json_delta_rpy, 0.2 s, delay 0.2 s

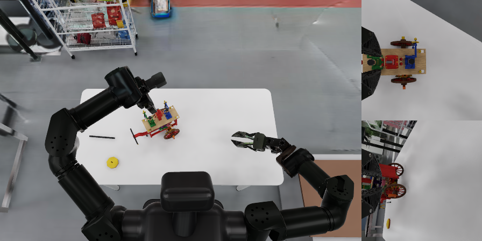R 412 -253 152, 29 82 -49, -96 25 -15, 17. L 506 148 320, 12 -22 -97, -89 -45 0, 22. Camera 29 1 1346, 37 1 -93, 1 -100 -1

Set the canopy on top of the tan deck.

{"left": {"position": {"x": -14.7, "y": 20.8, "z": -5.4}, "rotation": {"roll": -0.1, "pitch": 0.2, "yaw": -0.3}, "grip": 0.28}}
